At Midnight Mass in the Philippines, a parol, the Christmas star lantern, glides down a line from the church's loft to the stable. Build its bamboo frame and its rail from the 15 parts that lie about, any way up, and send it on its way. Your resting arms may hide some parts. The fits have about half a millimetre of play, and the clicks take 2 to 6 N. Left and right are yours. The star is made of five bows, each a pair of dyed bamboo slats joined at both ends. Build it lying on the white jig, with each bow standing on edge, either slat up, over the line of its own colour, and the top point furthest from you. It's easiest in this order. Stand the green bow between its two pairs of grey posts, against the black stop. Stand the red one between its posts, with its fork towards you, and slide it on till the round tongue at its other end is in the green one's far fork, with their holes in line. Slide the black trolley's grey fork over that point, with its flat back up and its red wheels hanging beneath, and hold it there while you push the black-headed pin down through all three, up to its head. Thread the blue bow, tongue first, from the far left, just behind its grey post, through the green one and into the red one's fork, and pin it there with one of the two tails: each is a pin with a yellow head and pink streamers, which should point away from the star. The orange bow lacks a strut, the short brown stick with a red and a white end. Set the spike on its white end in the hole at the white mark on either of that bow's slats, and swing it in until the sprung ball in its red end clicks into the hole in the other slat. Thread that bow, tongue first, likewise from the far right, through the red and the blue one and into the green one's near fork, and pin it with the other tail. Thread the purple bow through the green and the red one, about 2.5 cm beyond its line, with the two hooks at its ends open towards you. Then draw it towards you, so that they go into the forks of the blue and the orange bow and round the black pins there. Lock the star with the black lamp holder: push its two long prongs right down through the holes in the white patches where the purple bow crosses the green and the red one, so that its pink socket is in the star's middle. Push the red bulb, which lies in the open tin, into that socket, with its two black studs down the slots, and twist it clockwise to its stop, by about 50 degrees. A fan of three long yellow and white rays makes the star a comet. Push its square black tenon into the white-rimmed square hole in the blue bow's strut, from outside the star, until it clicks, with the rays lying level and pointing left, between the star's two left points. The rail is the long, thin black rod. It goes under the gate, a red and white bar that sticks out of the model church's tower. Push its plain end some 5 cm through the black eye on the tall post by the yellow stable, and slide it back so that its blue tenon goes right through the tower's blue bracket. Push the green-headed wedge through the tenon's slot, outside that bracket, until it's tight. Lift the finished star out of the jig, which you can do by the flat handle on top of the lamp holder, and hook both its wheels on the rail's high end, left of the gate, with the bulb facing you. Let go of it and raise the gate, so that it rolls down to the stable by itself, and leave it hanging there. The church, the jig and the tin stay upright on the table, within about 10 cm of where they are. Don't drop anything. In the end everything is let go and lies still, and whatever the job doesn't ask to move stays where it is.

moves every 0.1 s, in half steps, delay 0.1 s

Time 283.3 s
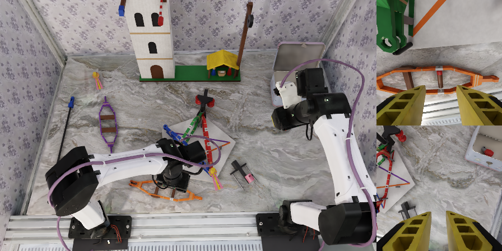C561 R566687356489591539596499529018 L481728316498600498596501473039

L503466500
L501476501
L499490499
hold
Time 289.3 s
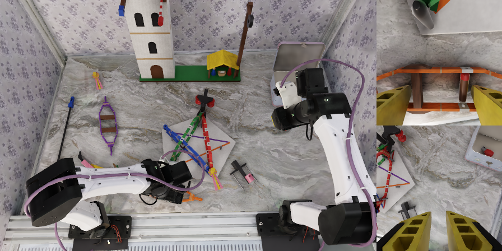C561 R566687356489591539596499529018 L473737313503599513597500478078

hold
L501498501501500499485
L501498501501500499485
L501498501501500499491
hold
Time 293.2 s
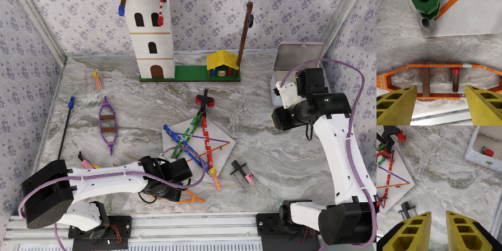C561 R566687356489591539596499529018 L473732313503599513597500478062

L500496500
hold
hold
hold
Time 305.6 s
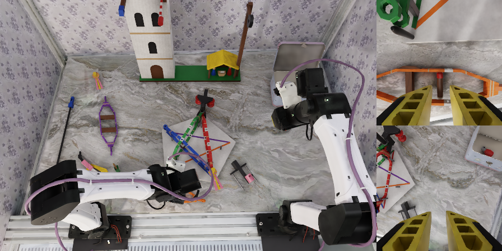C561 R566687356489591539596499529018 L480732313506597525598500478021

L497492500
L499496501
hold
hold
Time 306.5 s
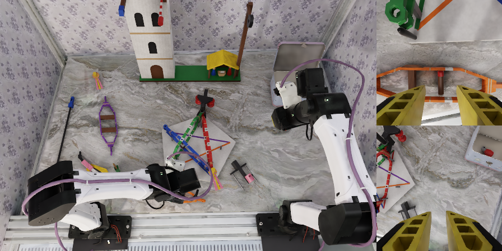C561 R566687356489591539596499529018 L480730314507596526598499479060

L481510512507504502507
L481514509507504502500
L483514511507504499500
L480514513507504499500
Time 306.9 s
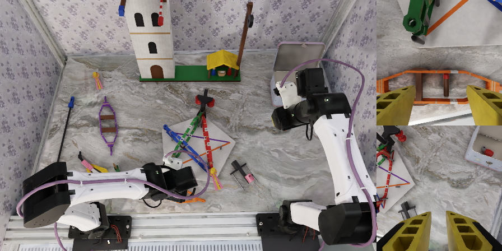C561 R566687356489591539596499529018 L477730315506596529597501478066

L482512516509504498500
L492512515509504498500
L498512510507504496500
L501512507506502497500
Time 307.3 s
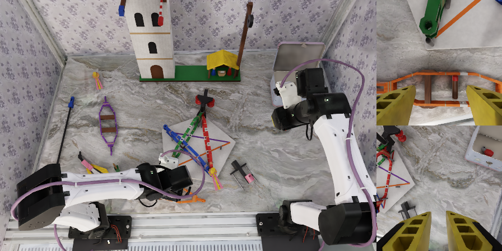C561 R566687356489591539596499529018 L474730317506595531597502477066

L501510504
L501510504
L501510504
L501510501
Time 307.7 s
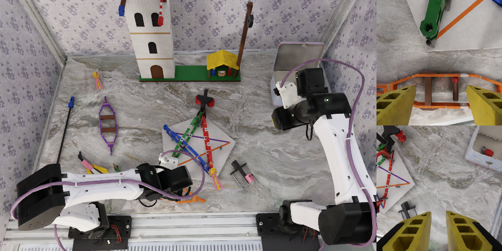C561 R566687356489591539596499529018 L474731317506595532597502477066

L501506501
hold
hold
hold
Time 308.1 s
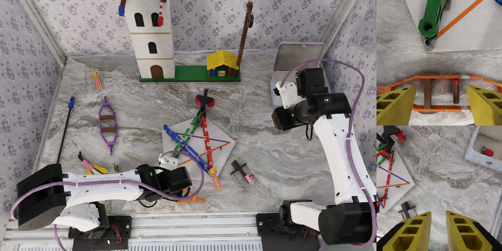C561 R566687356489591539596499529018 L474732317507594533597501477066

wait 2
L499508499
L499514499
L500512500
L503514500
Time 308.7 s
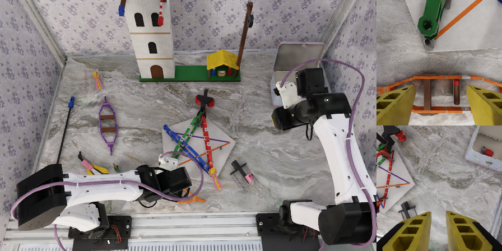C561 R566687356489591539596499529018 L474733317507594533597501476066

L503518500
L500520500
L499524499
L501524499
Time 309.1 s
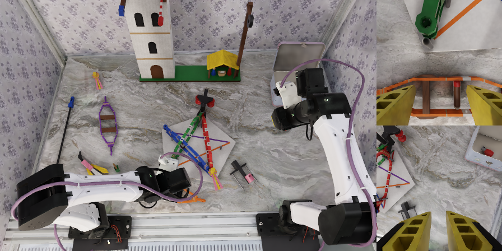C561 R566687356489591539596499529018 L474734317508594533597500476066

L501522499
L501518499
L500512500
L499512499
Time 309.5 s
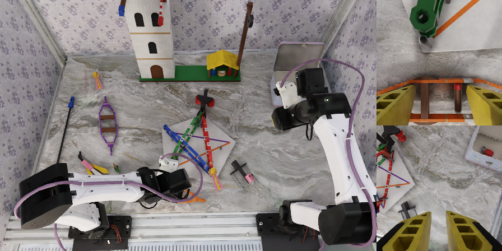C561 R566687356489591539596499529018 L475736317509594533597499476066

L499512499
L497512497
L497508497
L499504499
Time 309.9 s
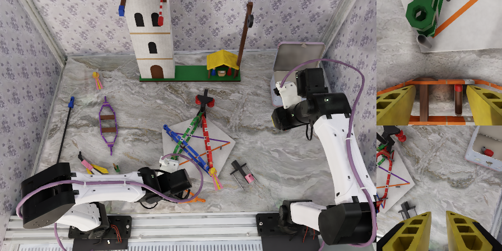C561 R566687356489591539596499529018 L474737317507594533597501476066

hold
hold
hold
hold
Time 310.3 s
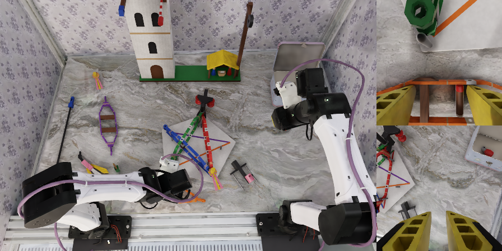C561 R566687356489591539596499529018 L474737317507594533597501476066

L500500500499500499483
L500500500499500499483
L500500500499500499489
hold
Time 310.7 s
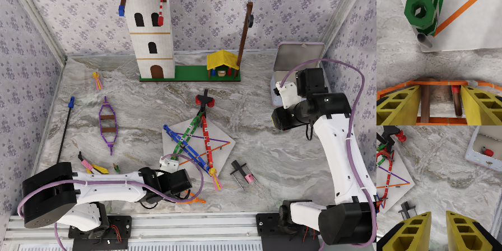C561 R566687356489591539596499529018 L474737317507594533597501476050

hold
hold
hold
hold
hold
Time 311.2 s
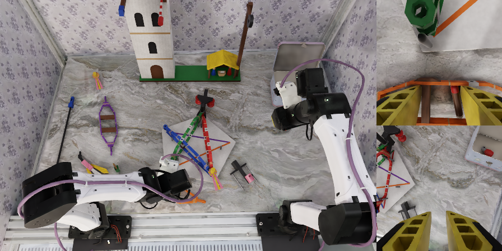C561 R566687356489591539596499529018 L474737317507594533597501477049

hold
hold
hold
hold
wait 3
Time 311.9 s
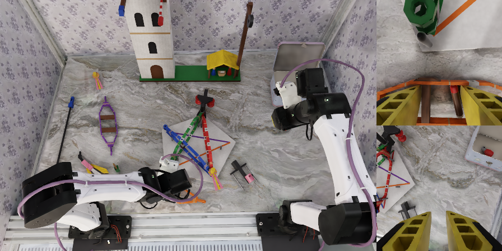C561 R566687356489591539596499529018 L474737317507594532597501476049

hold
L501498501501500499492
L500498500501500499492
L500498500500500500495
hold
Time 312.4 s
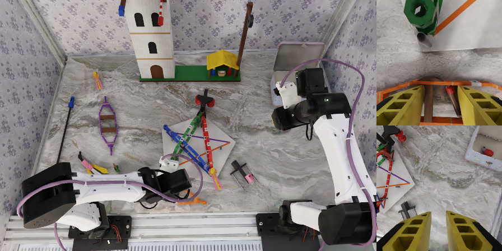C561 R566687356489591539596499529018 L474737317508594532597500476042

hold
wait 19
L503488500
L503478500
L503468500
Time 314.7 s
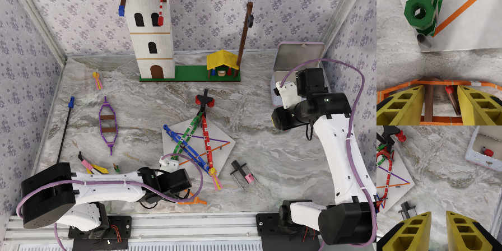C561 R566687356489591539596499529018 L475736318509594533597499476042

L496464498
L492472497
L489482497
L487490495
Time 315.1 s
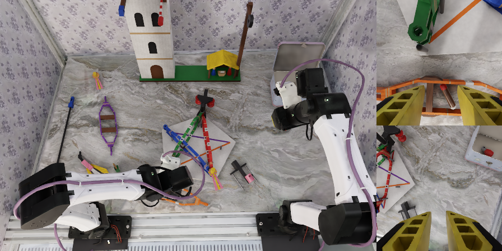C561 R566687356489591539596499529018 L476732318509594533597499476042

L489492497
L492492497
L494492497
L496492498
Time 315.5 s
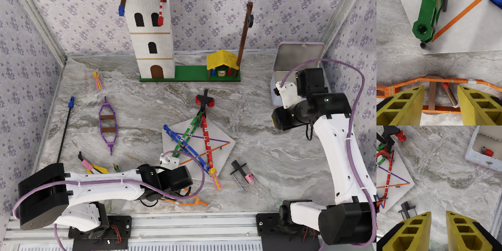C561 R566687356489591539596499529018 L475732318508594533597500476042

L497496497
L499498499
hold
hold
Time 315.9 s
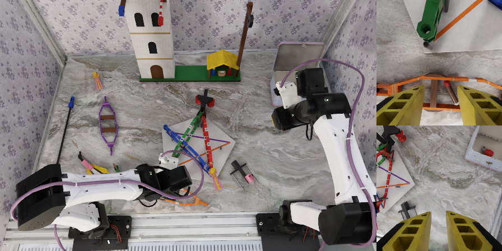C561 R566687356489591539596499529018 L475731317508594532597500476042

hold
hold
L506502495497486500478
L509502489494474500478
L507504490494474500488
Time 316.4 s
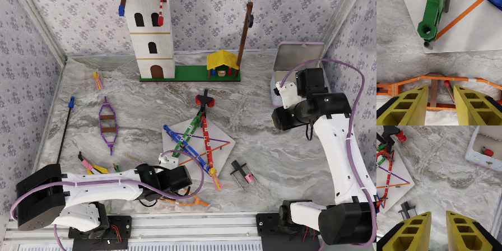C561 R566687356489591539596499529018 L476730318508594532598499480021

L502512485491468502500
L498516480490464507500
L499516482491466505500
L501516480488464505500
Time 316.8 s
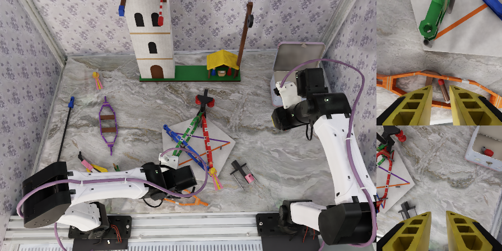C561 R566687356489591539596499529018 L478730317504595531600498493020

L498516477488460505500
L498516480488464505500
L494516481491474505500
L489516485494484505500
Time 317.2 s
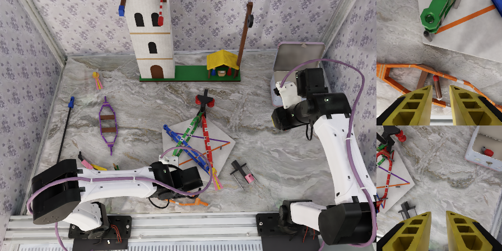C561 R566687356489591539596499529018 L479730315501596527600497508020

L488516487495490507500
L491514487495494507500
L491514490495496507500
L492512491497496506500
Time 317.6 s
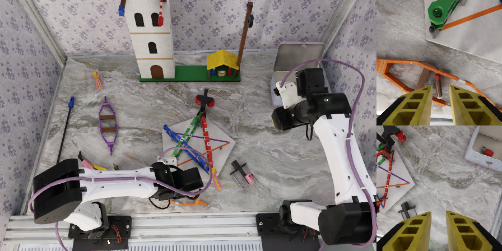C561 R566687356489591539596499529018 L478731314498597526599499511020

L496508496
L497504497
L496502498
L497502500
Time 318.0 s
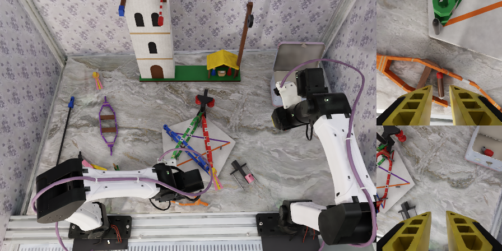C561 R566687356489591539596499529018 L478732314497597525599500513020

hold
L500508500500496500500
L504514502500492497500
L504514502500492497500
L506516500502490496500
L507518499502490496500
